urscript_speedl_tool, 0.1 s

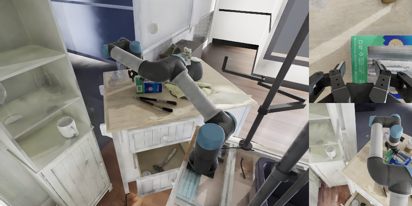R -127 620 1117, -2 98 21, 99 0 11, 58. Camera 1344, 0 60 80, 100 0 0

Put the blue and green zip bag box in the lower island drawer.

speedl(in_tool([-0.002, -0.005, 0.000, 0.00, 0.00, 0.00]), a=5)
rq_move(80)
